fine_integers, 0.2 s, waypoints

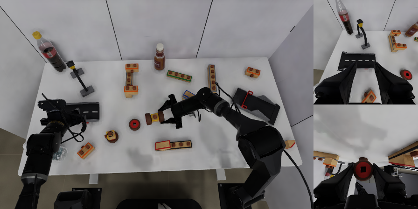R 317 -19 69, -4 73 -68, -97 -18 -14, 51. L 300 330 183, 73 7 -68, 8 -100 -2, 47. Camera 2 13 852, 43 -1 -90, -2 -100 0
31694,-1944,6883,-19150,14985,7005,5105,30002,32980,18269,-28320,-928,-12362,4662

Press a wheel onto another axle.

32330,-3206,5286,-17513,17271,7777,3964,29995,32979,18247,-28339,-945,-12339,4750
